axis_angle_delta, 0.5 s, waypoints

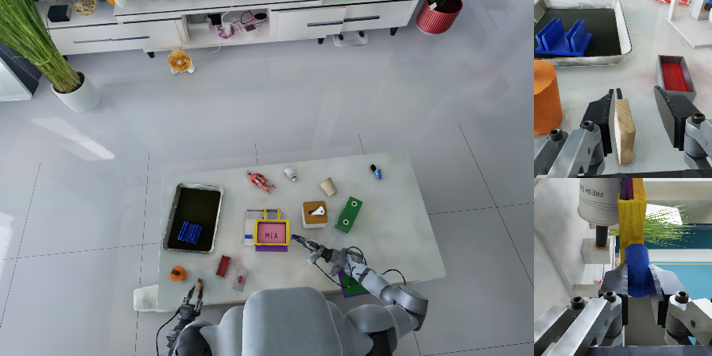R 389 -114 98, 55 84 1, -1 0 100, 18. L 190 336 90, 89 -23 -40, -22 -97 8, 32. Camera 69 29 1474, 42 -2 -91, -7 -100 -1

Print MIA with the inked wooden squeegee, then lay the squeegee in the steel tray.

right position: 0.1 -0.1 -0.2; rotation: -0.82 0.22 -0.52 0.5; gripper: 0.0
left position: -2.3 1.0 -0.6; rotation: 0.57 0.11 0.81 8.2; gripper: 3.7
